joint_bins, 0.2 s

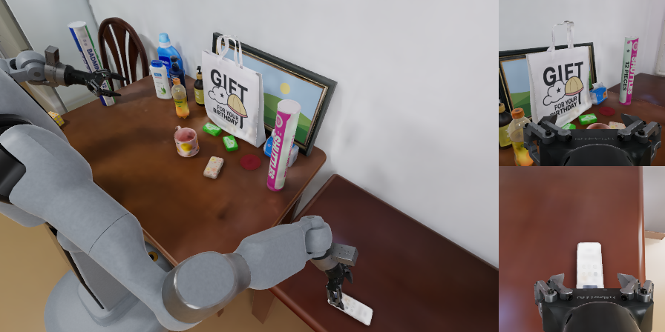R joints -38 22 -17 60 128 -6 55, 406 -797 9, 11 -57 -82, -98 -19 -1, 86. L joints 122 -39 -71 -128 -52 12 35, 386 213 298, 67 -70 -26, -72 -69 0, 101. Camera 13 -689 867, 52 40 -75, 65 -76 4

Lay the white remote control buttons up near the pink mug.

129 134 128 116 124 125 122 217 128 128 128 128 128 128 128 254
